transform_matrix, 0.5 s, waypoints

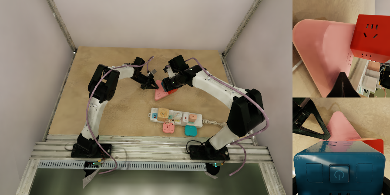R 342 -99 140, 42 21 -88, 43 -90 0, 62. L 382 -39 46, -20 -85 -49, -20 -45 87, 0. Camera -157 41 838, 51 -1 -86, 1 -100 2
right matrix: 0.796 0.434 0.423 0.342 0.381 -0.901 0.207 -0.099 0.471 -0.004 -0.882 0.140; gripper: 0.062
left matrix: 0.960 -0.199 -0.196 0.382 -0.268 -0.451 -0.851 -0.039 0.081 0.870 -0.487 0.046; gripper: 0.000

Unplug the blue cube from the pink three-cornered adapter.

right matrix: 0.694 0.297 0.656 0.388 0.224 -0.955 0.195 -0.169 0.684 0.011 -0.729 0.150; gripper: 0.021
left matrix: 0.965 -0.195 -0.175 0.382 -0.251 -0.494 -0.832 -0.039 0.076 0.847 -0.526 0.061
